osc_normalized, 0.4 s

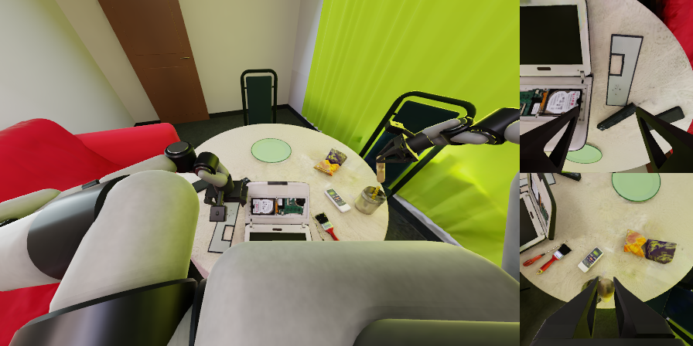R 487 -388 242, 26 49 -83, 90 -44 2, 22. L 344 173 156, 0 -2 -100, 2 100 -2, 89. Base. Camera 61 61 602, 70 1 -71, 0 -100 -1

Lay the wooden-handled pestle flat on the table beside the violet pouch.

[0.070, 0.041, -0.021, -0.339, -0.025, 0.291, 1.00, 0.000, 0.000, 0.000, 0.000, 0.000, 0.000, -0.98, 0.000, 0.000, 0.000]
